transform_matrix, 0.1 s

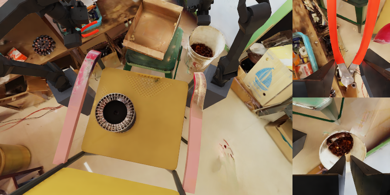R 339 -320 128, 7 -4 -100, 100 -6 8, 5. L 158 248 279, 17 -15 -97, -98 -13 -15, 35. Camera -294 -11 903, 25 -1 -97, -3 -100 0
right matrix: 0.066 0.995 0.075 0.339 0.997 -0.063 -0.037 -0.320 -0.032 0.077 -0.997 0.128; gripper: 0.005
left matrix: 0.101 -0.980 0.171 0.158 -0.980 -0.128 -0.155 0.248 0.173 -0.152 -0.973 0.279; gripper: 0.035

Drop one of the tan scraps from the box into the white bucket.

right matrix: 0.202 0.974 0.101 0.345 0.979 -0.200 -0.033 -0.369 -0.012 0.106 -0.994 0.091; gripper: 0.000
left gripper: 0.000
